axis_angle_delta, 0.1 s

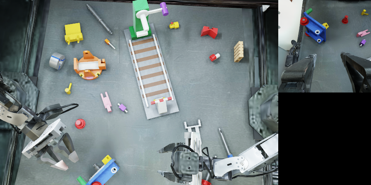R -182 -56 197, 0 83 -56, 100 1 1, 44. L -198 186 204, -54 -72 -44, -40 68 -62, 40. Camera -184 7 948, 25 1 -97, 5 -100 1

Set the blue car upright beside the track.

right position: -0.4 -0.1 0.3; rotation: 0.44 0.05 0.90 1.0; gripper: 4.4
left position: -0.3 -0.5 -4.0; rotation: 0.60 0.00 0.80 10.6; gripper: 3.9
